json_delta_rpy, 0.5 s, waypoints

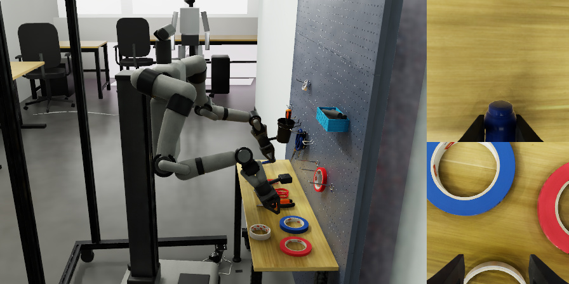R 477 -232 111, 48 14 -87, 27 -96 -1, 41. L 499 428 35, 43 -11 -90, 10 -98 16, 19. Base. Camera 359 -1696 907, -7 94 -34, 100 8 0

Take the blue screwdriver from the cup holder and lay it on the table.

{"right": {"position": {"x": -0.2, "y": 0.3, "z": -0.4}, "rotation": {"roll": 0.3, "pitch": 0.2, "yaw": 0.2}}, "left": {"position": {"x": 5.5, "y": 0.1, "z": -8.4}, "rotation": {"roll": 0.0, "pitch": 0.2, "yaw": -0.1}, "grip": 0.42}, "base": {"forward": 0.0, "left": 0.0, "turn_left": 0.1}}
